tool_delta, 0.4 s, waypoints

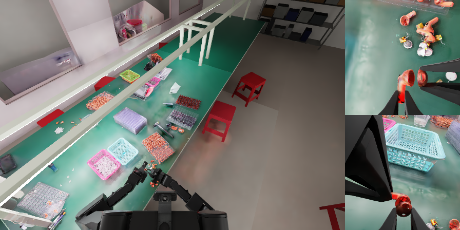R -166 1148 461, -84 18 51, 47 -20 86, 13. L -203 1142 454, 15 78 60, 86 20 -47, 6. Camera 1215, 1 75 66, 100 -1 0

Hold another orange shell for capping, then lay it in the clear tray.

R499499505500501500496 L500500500500500500495
